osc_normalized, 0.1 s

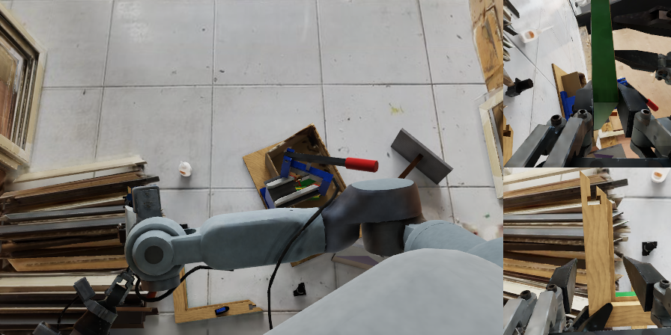R 448 93 193, 45 8 -89, -30 -92 -24, 47. L 404 113 162, 50 -87 -1, -27 -16 95, 20. Camera 105 27 1190, 32 -18 -93, -50 -87 0

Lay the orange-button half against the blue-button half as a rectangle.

[0.009, -0.001, -0.020, 0.000, 0.000, 0.000, 0.09, 0.000, 0.000, 0.000, 0.000, 0.000, 0.000, 1.00]
